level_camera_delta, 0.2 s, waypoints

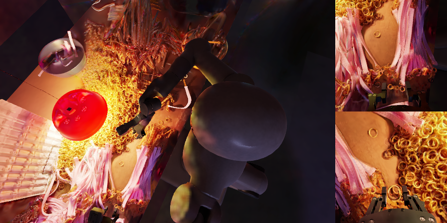R -173 898 189, -39 86 -32, -63 0 78, 29. L -253 830 -169, 11 82 56, 98 0 -20, 35. Camera 1014, 0 94 34, 100 0 0

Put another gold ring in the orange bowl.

R518498531500502499484 L500500500500500500501
